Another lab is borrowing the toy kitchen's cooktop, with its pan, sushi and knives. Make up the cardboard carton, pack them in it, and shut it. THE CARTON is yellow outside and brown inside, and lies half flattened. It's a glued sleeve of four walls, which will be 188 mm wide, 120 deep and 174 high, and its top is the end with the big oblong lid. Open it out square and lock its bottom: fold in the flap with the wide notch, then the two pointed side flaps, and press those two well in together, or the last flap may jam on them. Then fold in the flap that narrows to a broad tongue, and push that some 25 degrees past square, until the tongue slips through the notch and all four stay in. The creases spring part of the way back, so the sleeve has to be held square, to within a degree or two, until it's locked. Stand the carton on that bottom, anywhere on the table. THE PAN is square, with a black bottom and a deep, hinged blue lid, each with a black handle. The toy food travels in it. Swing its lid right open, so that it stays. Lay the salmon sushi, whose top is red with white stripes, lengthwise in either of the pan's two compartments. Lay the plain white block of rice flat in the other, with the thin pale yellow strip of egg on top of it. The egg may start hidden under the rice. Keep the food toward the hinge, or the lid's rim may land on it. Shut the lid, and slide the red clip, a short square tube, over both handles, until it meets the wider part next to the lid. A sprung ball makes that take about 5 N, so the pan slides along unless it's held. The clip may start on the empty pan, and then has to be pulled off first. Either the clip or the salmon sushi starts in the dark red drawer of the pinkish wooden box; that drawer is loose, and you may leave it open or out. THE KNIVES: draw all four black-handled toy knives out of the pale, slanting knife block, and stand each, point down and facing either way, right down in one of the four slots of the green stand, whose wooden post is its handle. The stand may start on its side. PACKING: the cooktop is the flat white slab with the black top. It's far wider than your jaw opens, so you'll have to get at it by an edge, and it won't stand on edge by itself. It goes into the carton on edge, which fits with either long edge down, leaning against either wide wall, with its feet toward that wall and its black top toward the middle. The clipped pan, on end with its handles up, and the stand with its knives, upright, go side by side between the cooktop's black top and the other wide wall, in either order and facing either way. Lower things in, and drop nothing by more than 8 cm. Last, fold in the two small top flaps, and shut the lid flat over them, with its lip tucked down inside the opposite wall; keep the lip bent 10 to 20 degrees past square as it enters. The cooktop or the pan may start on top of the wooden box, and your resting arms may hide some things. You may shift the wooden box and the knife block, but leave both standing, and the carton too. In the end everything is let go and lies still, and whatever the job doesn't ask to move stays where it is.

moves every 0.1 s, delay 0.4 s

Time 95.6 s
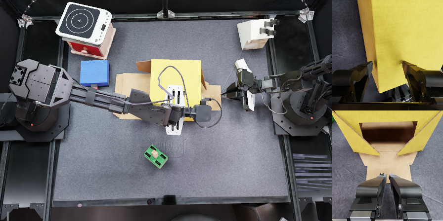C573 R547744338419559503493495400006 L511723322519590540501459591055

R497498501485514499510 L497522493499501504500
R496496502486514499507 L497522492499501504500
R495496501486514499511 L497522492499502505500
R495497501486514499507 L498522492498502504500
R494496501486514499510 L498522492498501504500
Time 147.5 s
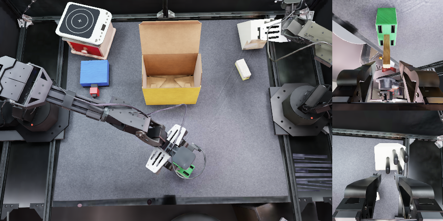C573 R584704383495582557400500491024 L512716271547583469557499582042

L502508497
L501507498
L501507498
L501507498501500501460
L501506498501500501460
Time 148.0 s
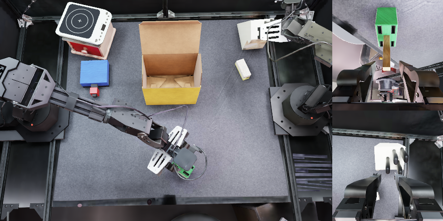C573 R584704383495582557400500491024 L513718270547583469557499582042

L500506498500500501472
L500504499500500501487
L500503500500500501487
L499503500500500501487
L499503500
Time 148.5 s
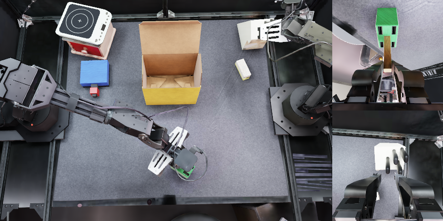C573 R584704383495582557400500491024 L513718270546583470556499583014

L499502501
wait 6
L500490500500501498490
L501480500499501496490
L500471500499502494490
L501460500498502492490
L502457503501508493490
L502459506504515496490
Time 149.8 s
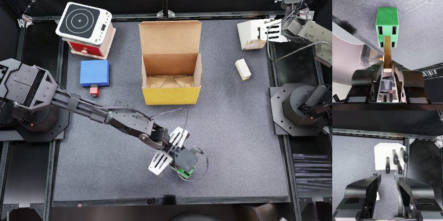C573 R584704383495582557400500491024 L513718270546583469557499582014

L502464512506518498490
L504470518506518499490
L504479522505518501490
L502486522505519502490
L502490522503519502490
